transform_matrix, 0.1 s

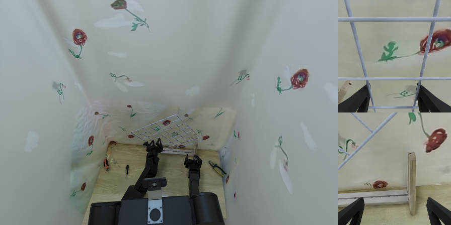R 426 -242 221, 95 -12 -30, -15 -98 -10, 76. L 513 24 326, 99 -15 -7, -8 -82 56, 55. Camera -113 -55 1347, 66 -2 -75, -4 -100 -1
right matrix: 0.286 -0.152 0.946 0.426 -0.141 -0.983 -0.115 -0.242 0.948 -0.100 -0.303 0.221; gripper: 0.076
left matrix: 0.144 -0.083 0.986 0.513 0.547 -0.824 -0.149 0.024 0.825 0.561 -0.074 0.326; gripper: 0.055

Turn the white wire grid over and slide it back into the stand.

right matrix: 0.234 -0.143 0.962 0.425 -0.191 -0.977 -0.099 -0.213 0.953 -0.160 -0.256 0.254
left matrix: 0.152 -0.078 0.985 0.508 0.651 -0.742 -0.159 0.019 0.744 0.665 -0.062 0.324; gripper: 0.014
